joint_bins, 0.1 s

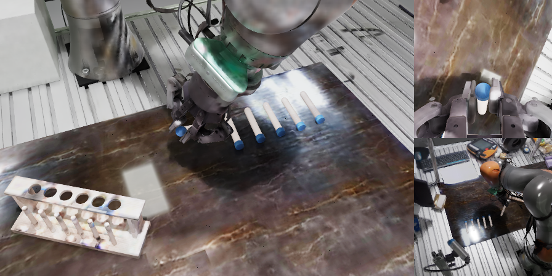R joints 18 38 1 -87 -13 80 87, 439 55 118, -32 -33 -89, -83 -37 43, 18. Camera 866 -88 607, -60 27 -75, 41 91 0

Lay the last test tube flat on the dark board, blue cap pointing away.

132 128 127 128 134 125 120 1
